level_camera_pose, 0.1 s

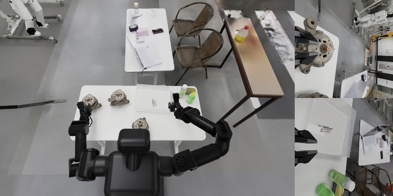R 232 1217 633, -11 71 70, 99 0 16, 18. L -483 1257 630, -19 46 87, 98 1 21, 19. Camera 1430, 2 87 49, 100 -3 0
R558804408489571570599500516018 L379814407481546587598501521019

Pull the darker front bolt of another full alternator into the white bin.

L379822408482547586598501520019
